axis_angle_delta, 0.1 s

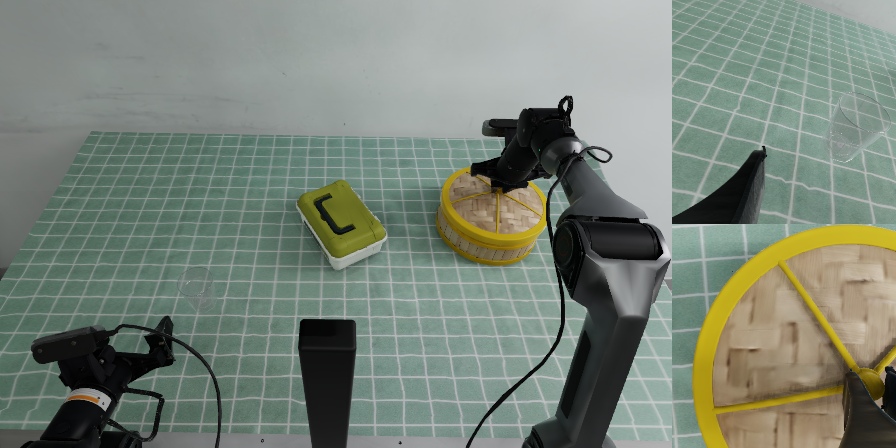R 504 -330 130, 35 -5 -93, -6 -100 3, 16. L 171 307 130, 92 3 -39, 12 -97 22, 100. Camera -128 -4 739, 65 1 -76, 1 -100 1

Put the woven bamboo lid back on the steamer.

right position: 0.4 -0.1 -0.1; rotation: -0.10 -0.88 -0.47 0.8; gripper: 0.0
left position: 0.0 0.0 0.0
